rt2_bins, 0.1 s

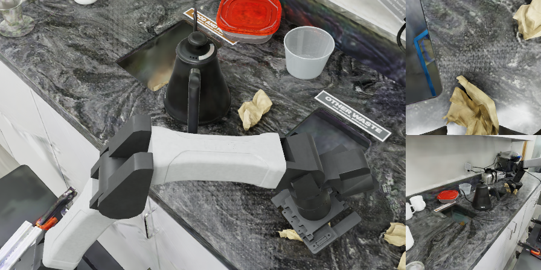R 363 -279 17, 35 -8 -93, -25 -97 -1, 74. Camera -70 -465 841, 44 45 -78, 71 -71 0

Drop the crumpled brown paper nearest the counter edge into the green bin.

0 128 128 128 129 128 128 20
